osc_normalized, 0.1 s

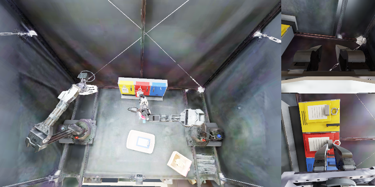R 281 8 206, 95 31 -7, 7 1 100, 16. L 253 376 275, 38 -2 -92, -9 99 -6, 30. Camera -177 9 1139, 44 0 -90, 2 -100 1

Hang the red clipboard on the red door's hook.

[0.020, 0.000, -0.001, 0.000, 0.000, 0.000, 1.00, 0.000, 0.000, 0.000, 0.000, 0.000, 0.000, 0.10]
